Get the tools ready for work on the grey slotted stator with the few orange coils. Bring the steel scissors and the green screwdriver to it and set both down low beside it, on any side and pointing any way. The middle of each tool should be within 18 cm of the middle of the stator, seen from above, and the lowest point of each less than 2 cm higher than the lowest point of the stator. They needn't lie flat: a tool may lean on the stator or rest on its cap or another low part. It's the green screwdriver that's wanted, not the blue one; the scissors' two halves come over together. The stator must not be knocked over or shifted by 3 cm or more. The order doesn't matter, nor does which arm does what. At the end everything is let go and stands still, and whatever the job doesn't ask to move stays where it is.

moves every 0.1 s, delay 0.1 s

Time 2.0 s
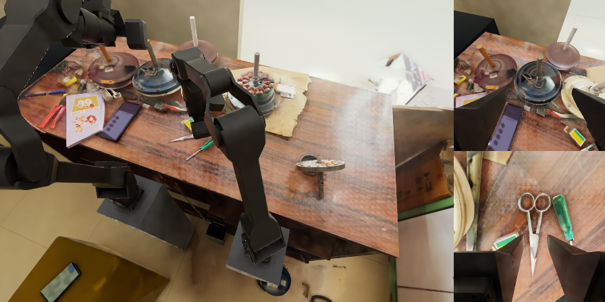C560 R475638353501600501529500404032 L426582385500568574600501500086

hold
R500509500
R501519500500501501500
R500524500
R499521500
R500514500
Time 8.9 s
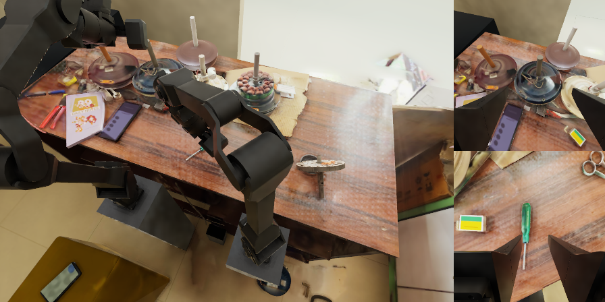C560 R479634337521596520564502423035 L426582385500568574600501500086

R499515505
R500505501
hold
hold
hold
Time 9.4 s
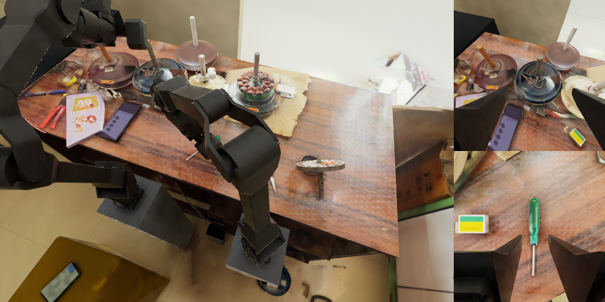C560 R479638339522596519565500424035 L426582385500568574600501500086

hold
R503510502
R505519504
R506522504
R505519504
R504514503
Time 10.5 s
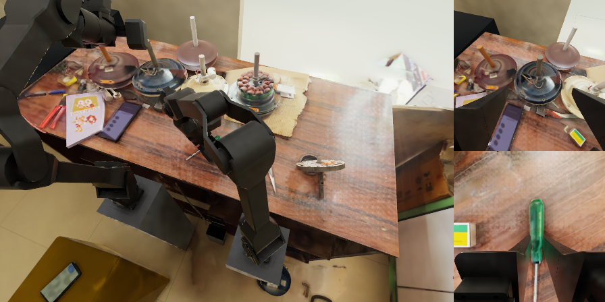C560 R481647341521596520565502424013 L426582385500568574600501500086

R500501499500500500488
R500501499500500500488
hold
hold
R500495499
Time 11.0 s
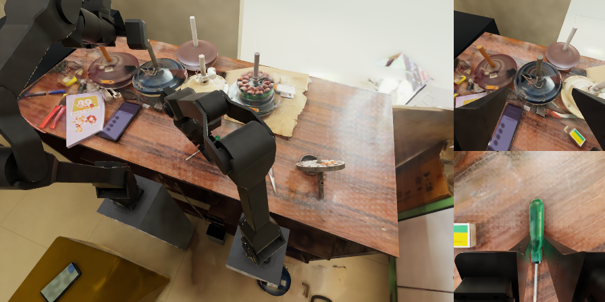C560 R481647341521596520565502424013 L426582385500568574600501500086

R500489499
R504474499
R506461500
R513462500
R518468500
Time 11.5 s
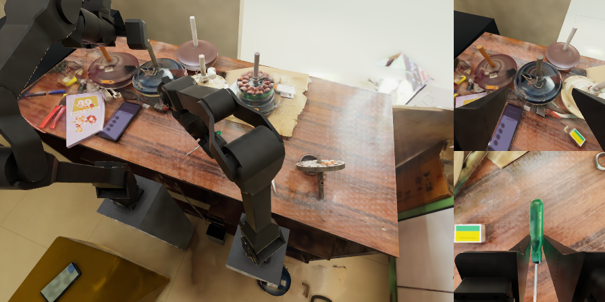C560 R484635340522596519565501424013 L426582385500568574600501500086

R513482500
R503492500
hold
hold
hold
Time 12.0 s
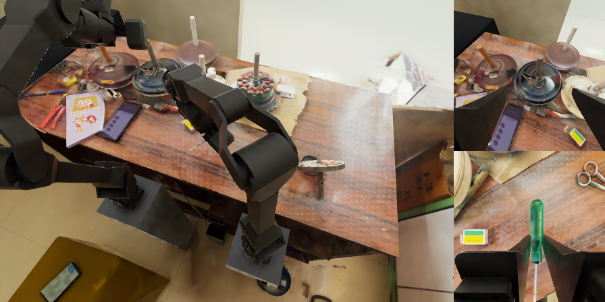C560 R487631340521596520565501424013 L426582385500568574600501500086

R500499502
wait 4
R515500500499505499490
R529500501499510499490
R550500501500522500490
R563499501501531500490
R570499500500539500490
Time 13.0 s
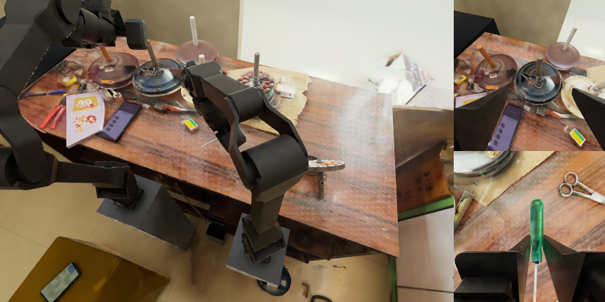C560 R504631341526596513542501409013 L426582385500568574600501500086

R569498501500541500490
R568500501500542501490
R569503501500541501490
R567514501500536500490
R565524502500532500490
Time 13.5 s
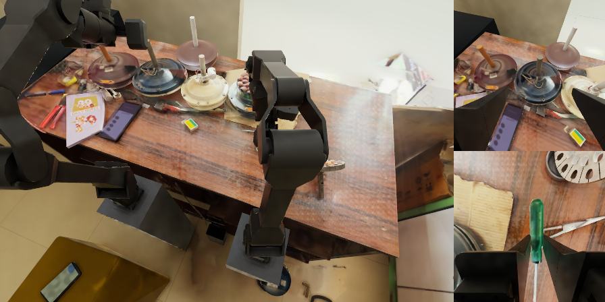C560 R534631341529596495480501402013 L426582385500568574600501500086

R542533501500518500490
R520536502501506500490
R504528501
R502518500
R501507501
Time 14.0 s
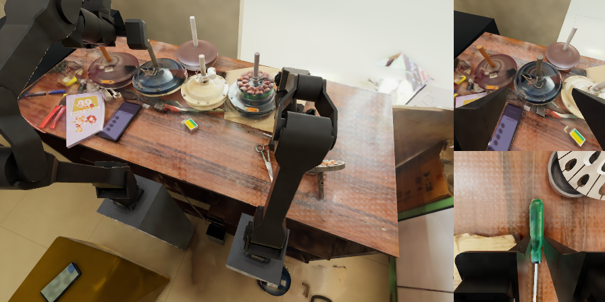C560 R549646342527596489459501409013 L426582385500568574600501500086

R500503500
R500500501
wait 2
R500499500500500500524
R500498500500500500524
R499490500500500500522
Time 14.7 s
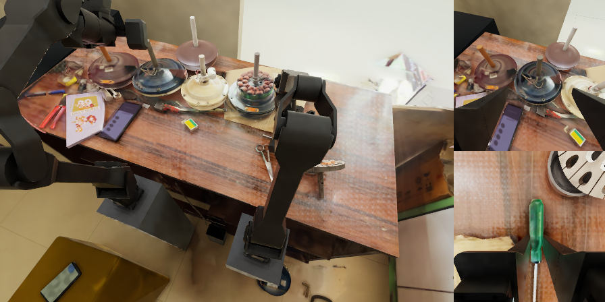C560 R549647342527596489459501409024 L426582385500568574600501500086

R499481501
R498461502
R496447502
R496449505
R498460505
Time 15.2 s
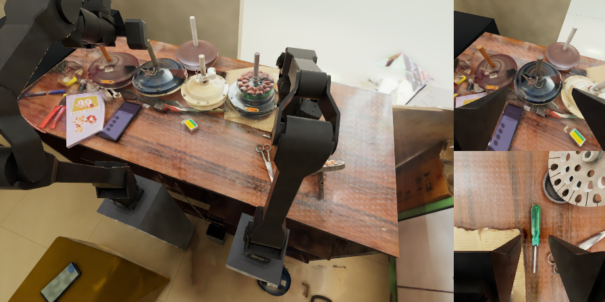C560 R548631343527596489459501409036 L426582385500568574600501500086

R499480503
R500493500
hold
hold
hold
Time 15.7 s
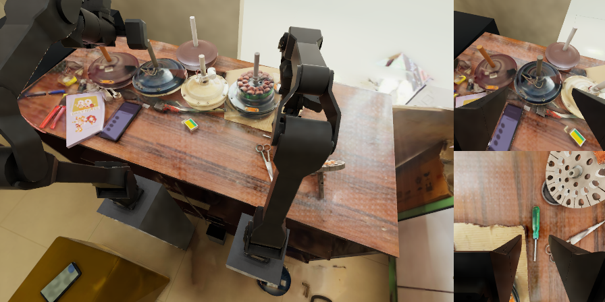C560 R547623345527596489459501409036 L426582385500568574600501500086

hold
hold
hold
hold
hold
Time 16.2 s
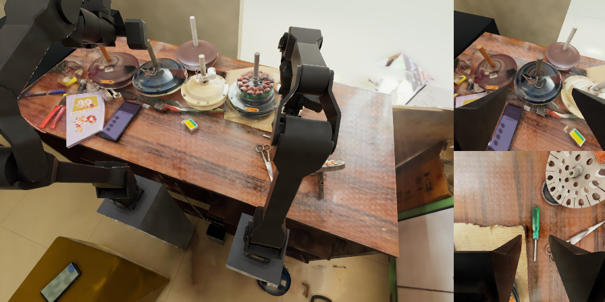C560 R547623345527596489459501409036 L426582385500568574600501500086

hold
hold
hold
hold
hold
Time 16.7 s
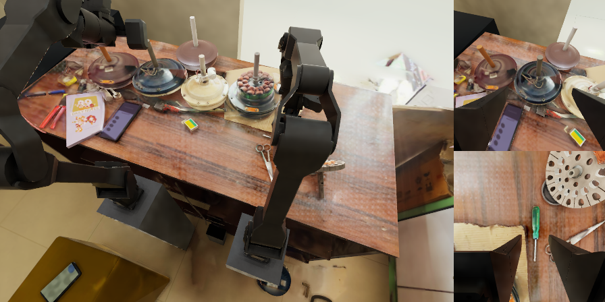C560 R547623344527596489459501409036 L426582385500568574600501500086

done
